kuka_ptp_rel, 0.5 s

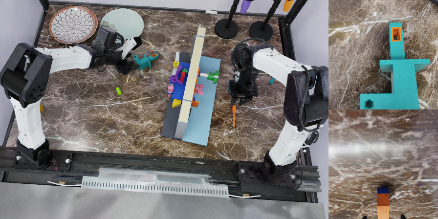R joints 21 108 72 -68 -5 19, 261 -298 46, -26 1 -97, -2 -100 -1, 27. L joints -28 117 71 -3 17 20, 424 123 44, 41 -56 -72, -81 -58 -1, 66. Camera -156 -26 926, 39 1 -92, 6 -100 2

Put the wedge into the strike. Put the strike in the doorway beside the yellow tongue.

R: PTP_REL {A1 0.03, A2 0.38, A3 -2.40, A4 2.21, A5 -0.03, A6 -0.48}
R: GRIP(25.7)
L: PTP_REL {A1 -0.03, A2 0.46, A3 0.24, A4 0.20, A5 -0.03, A6 0.01}
L: GRIP(65.5)
